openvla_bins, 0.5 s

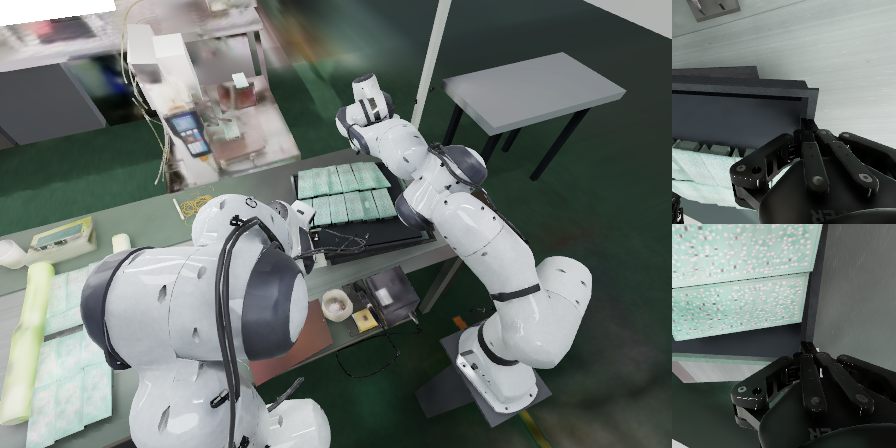R 193 -252 1227, 31 61 73, -18 -72 67, 3. L -105 70 992, 8 26 96, -97 25 2, 3. Camera 956, 0 -59 -81

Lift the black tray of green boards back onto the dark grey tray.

145 117 136 129 122 120 0 162 126 129 129 121 120 0
